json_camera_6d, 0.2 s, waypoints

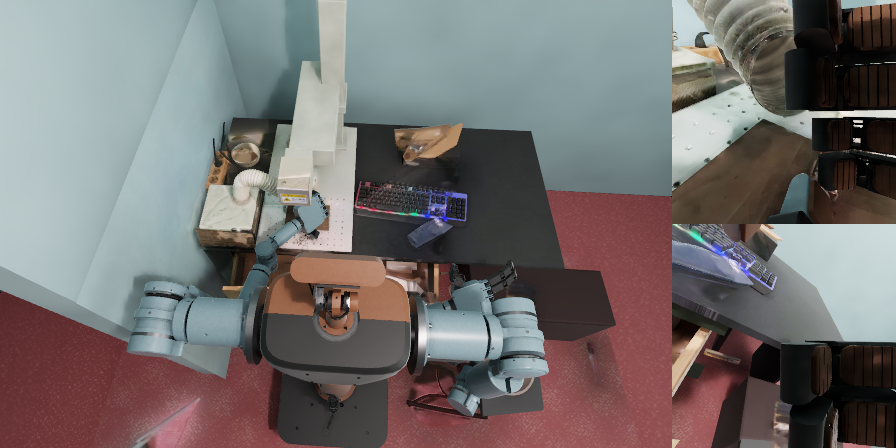R 437 154 1194, 7 -38 92, -100 -7 5, 145, tips -79 -43 124, -126 -204 92, -101 -217 86, -14 -82 62, 5 -92 53. L -110 -50 1418, -60 -13 79, 52 -82 26, 5, tips -71 87 95, -66 100 99, -42 103 94, -12 83 62, 8 92 53. Camera 1245, 0 -48 -88
{"right": {"position": [0.437, 0.154, 1.194], "rotation": [-0.047, 0.921, 0.387, -0.996, -0.071, 0.047], "gripper": 0.145, "thumb": [-0.079, -0.043, 0.124], "index": [-0.126, -0.204, 0.092], "middle": [-0.101, -0.217, 0.086], "ring": [-0.014, -0.082, 0.062], "little": [0.005, -0.092, 0.053]}, "left": {"position": [-0.110, -0.050, 1.418], "rotation": [-0.615, -0.563, -0.552, 0.517, -0.817, 0.257], "gripper": 0.005, "thumb": [-0.071, 0.087, 0.095], "index": [-0.066, 0.100, 0.099], "middle": [-0.042, 0.103, 0.094], "ring": [-0.012, 0.083, 0.062], "little": [0.008, 0.092, 0.053]}}

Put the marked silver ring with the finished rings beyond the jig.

{"right": {"position": [0.437, 0.154, 1.194], "rotation": [-0.048, 0.921, 0.386, -0.996, -0.071, 0.047], "gripper": 0.145, "thumb": [-0.079, -0.043, 0.124], "index": [-0.126, -0.204, 0.092], "middle": [-0.101, -0.217, 0.086], "ring": [-0.014, -0.082, 0.062], "little": [0.005, -0.092, 0.053]}, "left": {"position": [-0.110, -0.051, 1.415], "rotation": [-0.614, -0.567, -0.550, 0.520, -0.814, 0.258], "gripper": 0.003, "thumb": [-0.071, 0.087, 0.095], "index": [-0.066, 0.100, 0.099], "middle": [-0.042, 0.103, 0.094], "ring": [-0.012, 0.082, 0.061], "little": [0.008, 0.092, 0.053]}}
